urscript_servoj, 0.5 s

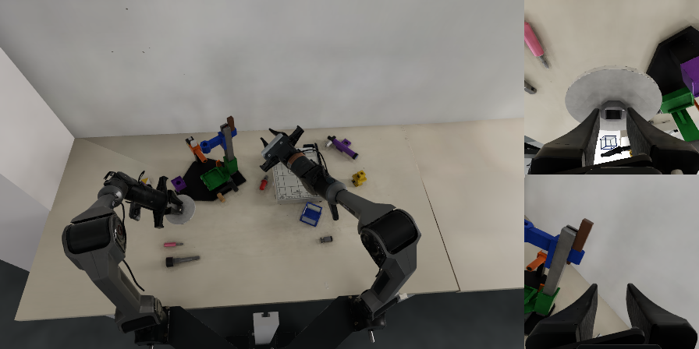R joints 26 99 -62 -10 -23 -20, 467 -51 245, 85 49 -20, 52 -72 46, 30. L joints 10 105 -60 -39 58 -51, 331 252 69, 9 -52 -85, 99 -2 11, 28. Camera -130 5 992, 53 -3 -85, -6 -100 0
servoj([0.4613, 1.7271, -1.0801, -0.1749, -0.4096, -0.3425]) # right
rq_move(179) # right
servoj([0.1771, 1.8352, -1.0514, -0.6830, 1.0121, -0.8818]) # left
rq_move(184) # left

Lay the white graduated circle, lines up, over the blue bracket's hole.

servoj([0.4869, 1.7667, -1.0062, -0.2897, -0.4989, -0.5180]) # right
rq_move(178) # right
servoj([0.0717, 1.7932, -1.0827, -0.9200, 0.9696, -0.7022]) # left
rq_move(255) # left
